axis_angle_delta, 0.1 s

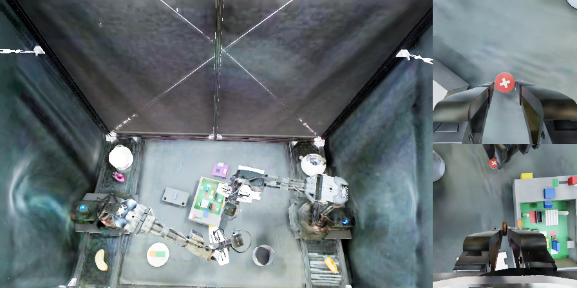R 33 -77 141, -26 9 -96, 31 95 1, 6. L -115 -51 44, 28 -32 -91, -92 -35 -15, 23. Camera -227 6 1251, 45 -1 -89, 2 -100 2

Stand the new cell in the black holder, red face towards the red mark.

right position: -1.2 -2.8 0.5; rotation: -0.20 -0.77 -0.61 2.5; gripper: 0.0
left position: 0.2 0.3 0.8; rotation: -0.47 -0.65 0.60 6.1; gripper: 0.9
